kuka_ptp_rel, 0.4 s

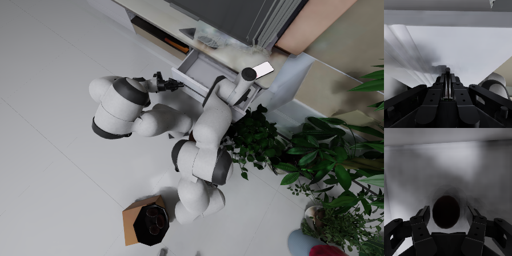R joints -46 32 -46 -99 27 135 43, 468 304 53, 21 16 -97, -78 -57 -26, 57. L joints -35 26 -107 -162 -42 91 8, 127 475 101, 96 -26 -3, 3 2 100, 8. Camera 33 -1 825, 9 22 -97, 94 -33 1

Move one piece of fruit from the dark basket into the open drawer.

R: PTP_REL {A1 7.13, A2 -9.69, A3 -6.31, A4 0.79, A5 -8.92, A6 -8.76, A7 4.10}
L: GRIP(0.1)
